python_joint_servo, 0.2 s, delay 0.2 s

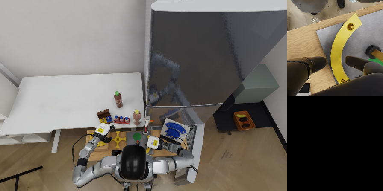R joints -21 -69 73 6 -72 -16 -41, 203 -109 -21, 6 18 -98, 16 97 19, 35, tips -19 98 189, -19 146 197, -18 100 111, -38 101 108, -57 105 101. L joints 35 58 10 -13 33 -25 0, 258 196 90, 16 -46 -87, 93 -22 28, 61, tips 10 85 196, 11 161 200, 12 102 112, 31 108 109, 50 113 101. Camera -126 -32 1278, 53 0 -85, 4 -100 2
right.servo_j([-0.365, -1.206, 1.282, 0.101, -1.259, -0.272, -0.713])
right.gripper.move(0.035)
right.move_thumb(-0.019, 0.098, 0.189)
right.move_index(-0.019, 0.146, 0.197)
right.move_middle(-0.018, 0.100, 0.111)
right.move_ring(-0.038, 0.101, 0.108)
right.move_little(-0.057, 0.105, 0.101)
left.servo_j([0.610, 1.006, 0.181, -0.218, 0.580, -0.441, 0.001])
left.gripper.move(0.061)
left.move_thumb(0.010, 0.085, 0.196)
left.move_index(0.011, 0.161, 0.200)
left.move_middle(0.012, 0.102, 0.112)
left.move_ring(0.031, 0.108, 0.109)
left.move_little(0.050, 0.113, 0.101)

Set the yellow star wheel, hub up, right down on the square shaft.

right.servo_j([-0.359, -1.263, 1.271, 0.253, -1.141, -0.463, -1.096])
right.gripper.move(0.041)
right.move_thumb(-0.019, 0.099, 0.188)
left.servo_j([0.505, 0.979, 0.002, -0.293, 0.947, -0.355, -0.005])
left.gripper.move(0.070)
left.move_index(0.011, 0.161, 0.199)
